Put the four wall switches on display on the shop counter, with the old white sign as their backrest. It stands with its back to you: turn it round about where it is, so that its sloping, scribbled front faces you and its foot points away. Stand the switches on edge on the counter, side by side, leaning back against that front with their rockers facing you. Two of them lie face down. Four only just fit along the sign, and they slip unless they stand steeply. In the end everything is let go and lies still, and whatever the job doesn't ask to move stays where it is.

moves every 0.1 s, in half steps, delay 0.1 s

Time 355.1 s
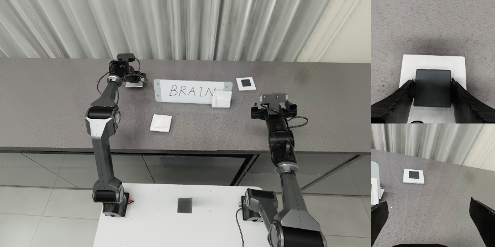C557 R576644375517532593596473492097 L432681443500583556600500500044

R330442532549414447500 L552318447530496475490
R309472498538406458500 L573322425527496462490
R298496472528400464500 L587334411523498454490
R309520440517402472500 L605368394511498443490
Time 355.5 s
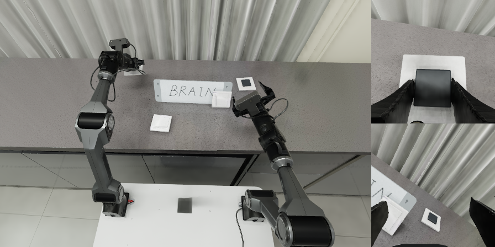C557 R550637380476507597579443524097 L439653435508573568599487502044

R323534421507406478500 L621396384502500433490
R361540415499420484500 L637450379482500422490
R391542418493434489500 L650494379464500416490
R425532447491458495500 L654542384442498415490
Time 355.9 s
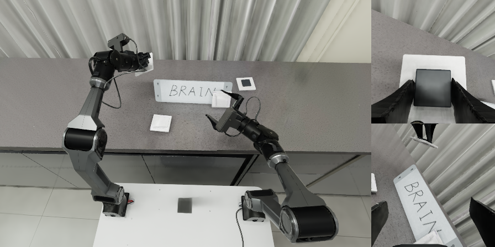C557 R522642368430509571546430555097 L457637416531566569589454504044

R447522474490474500500 L653572388428496416490
R457514507492492504500 L644582387419492422490
R459504526494500505500 L637580383413492427490
R471496533498506506500 L616560387418492436490
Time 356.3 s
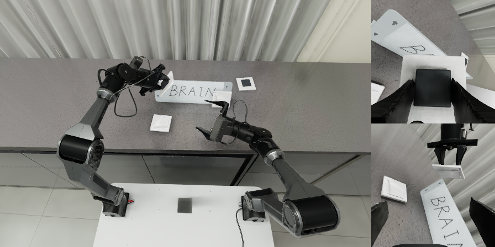C557 R511648362418515555531431565097 L480647397556569546562428531044

R485490536497512508500 L601540393426492445490
R496488528497512508500 L574520415444494459490
R502488520498512506500 L555508436459498468490
R506486515498510506500 L535502461473500479490
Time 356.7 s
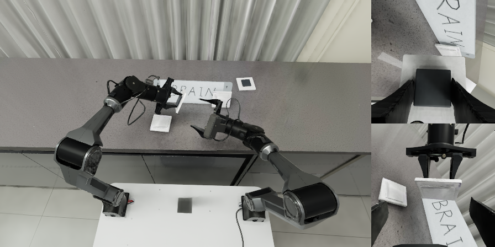C557 R507649364418515555531431566097 L492653382570566529541430558044

R507486513498510506500 L527502475481502485490
R506486512498510506500 L522502484484502488490
R506486512498508506500 L521504486485502491490
R505488509498508506500 L521504486486504492490
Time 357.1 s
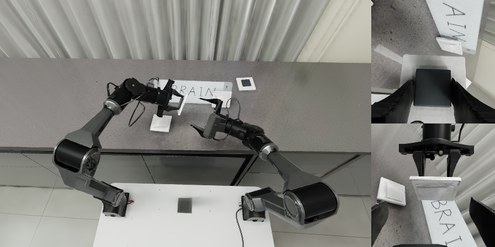C557 R507649365419515556532431565097 L493653380572564527538431562044

R504490505499504504500 L521504486486504492490
R502494504 L517504488488504493490
R500494500 L512506491491504495490
L506506495494502498490
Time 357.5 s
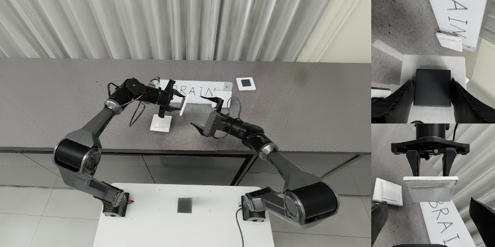C557 R508648367420514558535432565097 L495652379574562525536432564044

L504504498
hold
hold
hold
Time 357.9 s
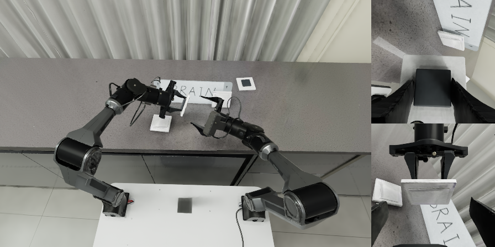C557 R508647367420514558535433565097 L496653378575562523536433565044

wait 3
R496502502
R491502505
R475504516500498503500
R465510526
R458514531
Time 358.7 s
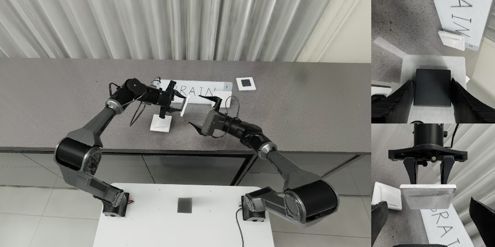C557 R505647367419513557536433565097 L496653378575563523536433565044

R457512532502498501500
R465510526
R472506519
R483504509
